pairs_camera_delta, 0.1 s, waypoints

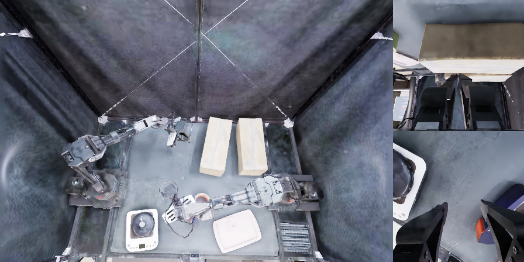R -98 367 955, -28 29 92, 80 -46 38, 44. L -37 46 1027, 75 44 50, 23 -88 43, 0. Camera 1143, 2 -43 -90

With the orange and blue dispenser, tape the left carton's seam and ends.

R: position x=+16 y=-19 z=-12 rotation rx=-1.9 ry=+3.3 rz=+5.0 grip=-1 | L: position x=+0 y=+0 z=+0 rotation rx=-0.1 ry=+0.1 rz=+0.2
